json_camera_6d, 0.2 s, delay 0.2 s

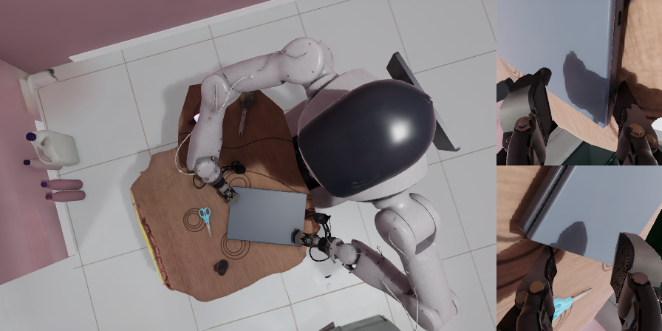R -68 134 1352, 44 57 69, 52 47 -71, 51. L 220 301 1349, -67 -10 74, 72 17 67, 52. Camera 1398, 0 -6 -100
{"right": {"position": [-0.068, 0.134, 1.352], "rotation": [0.732, -0.675, 0.092, 0.521, 0.467, -0.715], "gripper": 0.051}, "left": {"position": [0.220, 0.301, 1.349], "rotation": [0.196, -0.980, 0.043, 0.719, 0.173, 0.673], "gripper": 0.052}}

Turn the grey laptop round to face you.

{"right": {"position": [-0.050, 0.117, 1.351], "rotation": [0.702, -0.708, 0.074, 0.529, 0.450, -0.719], "gripper": 0.050}, "left": {"position": [0.198, 0.324, 1.344], "rotation": [0.292, -0.955, 0.053, 0.687, 0.248, 0.683], "gripper": 0.052}}
